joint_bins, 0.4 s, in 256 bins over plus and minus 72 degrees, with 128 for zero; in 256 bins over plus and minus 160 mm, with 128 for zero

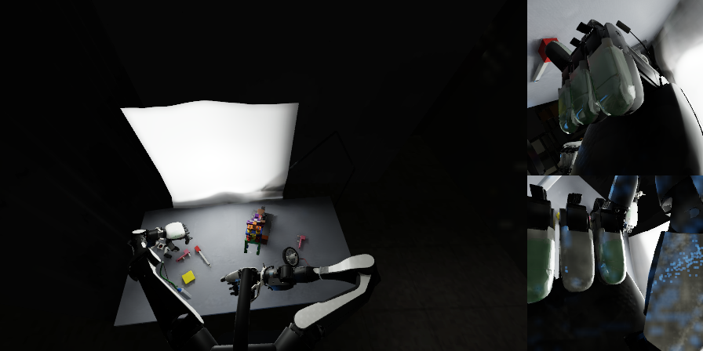R joints -31 -54 20 -12 4 81, 162 91 308, 34 75 56, -5 -58 81, 23, tips 44 94 64, 48 50 72, 19 76 -1, 32 72 -13, 47 73 -29. L joints 84 -68 124 37 -86 2, 393 383 47, -42 -32 -85, 65 -76 -3, 36, tips 14 -102 67, 19 -43 74, 9 -76 -4, 27 -74 -14, 44 -77 -30. Camera -43 -41 1200, 63 -2 -78, -2 -100 1

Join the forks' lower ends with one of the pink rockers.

128 138 130 81 111 131 82 128 129 128 128 127 128 128 128 128 128 128 128 128 128 128 128 127 130 127 127 127 115 128 128 128 128 128 128 128 128 128 128 128 128 128 128 128
